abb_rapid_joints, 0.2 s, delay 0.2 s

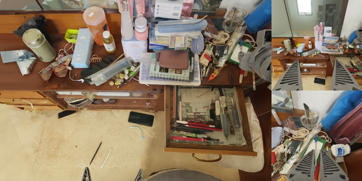R joints -7 10 -1 -53 -2 -56 -21, 791 -200 116, 65 -21 -73, -10 -98 18, 17. L joints 128 -4 -8 -164 -6 17 -5, 338 266 269, 93 2 -37, 2 -100 1, 119. Camera 370 192 717, 38 7 -92, 5 -100 -5
T_ROB_R: MoveAbsJ [-6.8,10.3,-0.9,-53.4,-2.2,-55.6,-20.6], vmax, fine, tool0;
T_ROB_R: g_MoveTo 17.3;
T_ROB_L: MoveAbsJ [127.7,-3.6,-8.0,-163.7,-5.8,17.5,-4.7], vmax, fine, tool0;
T_ROB_L: g_MoveTo 119.1;

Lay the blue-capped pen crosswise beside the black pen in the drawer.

T_ROB_R: MoveAbsJ [-5.0,9.2,-2.2,-48.2,1.1,-52.0,-21.6], vmax, fine, tool0;
T_ROB_R: g_MoveTo 17.0;
